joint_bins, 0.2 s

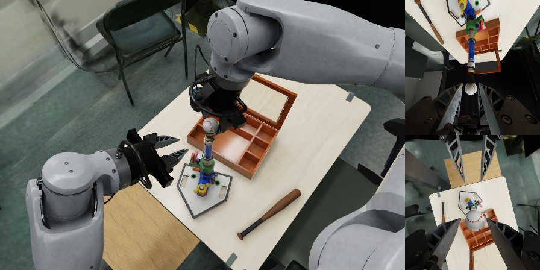R joints 26 -25 -22 -110 27 37 77, 364 -193 355, 3 20 -98, 100 8 4, 48. L joints 72 -81 -67 -117 -161 -53 77, 356 -112 345, 13 -86 -49, 99 15 0, 31. Camera 91 -19 902, 41 -23 -88, -48 -88 0

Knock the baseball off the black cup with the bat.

136 132 130 129 124 119 139 160 139 136 116 123 124 135 129 105
